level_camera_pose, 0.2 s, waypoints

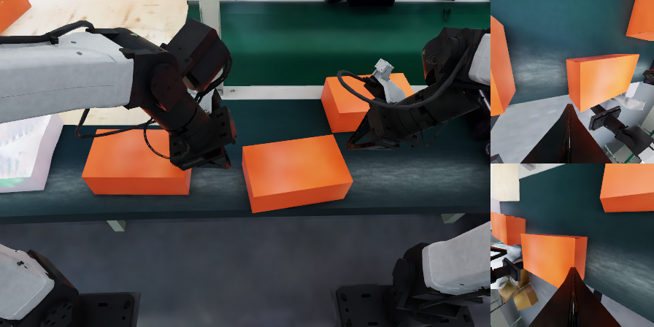R 204 456 361, -55 82 16, 83 51 21, 0. L -26 448 312, 40 91 9, 90 -41 13, 0. Camera 552, 2 82 57, 100 -2 0
R551614340445582516583551521000 L493612328540591509590459513000

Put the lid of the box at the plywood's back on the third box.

R552615339440579512579557523000 L495614329537592510591462518000
